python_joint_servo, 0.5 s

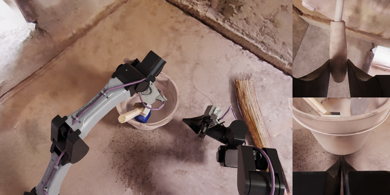R joints 3 113 37 75 -66 0, 374 -136 111, 35 94 -1, 93 -35 -3, 0. L joints -35 131 134 -64 -31 103, 509 94 226, 63 19 -75, -63 68 -36, 28. Camera -20 -46 1039, 45 7 -89, 16 -99 0
right.servo_j([0.048, 1.970, 0.647, 1.301, -1.160, 0.007])
right.gripper.move(0.000)
left.servo_j([-0.613, 2.295, 2.342, -1.118, -0.547, 1.796])
left.gripper.move(0.028)

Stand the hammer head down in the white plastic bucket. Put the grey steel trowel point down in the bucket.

right.servo_j([0.046, 1.970, 0.648, 1.301, -1.161, 0.007])
left.servo_j([-0.614, 2.296, 2.212, -1.030, -0.562, 1.911])
left.gripper.move(0.000)
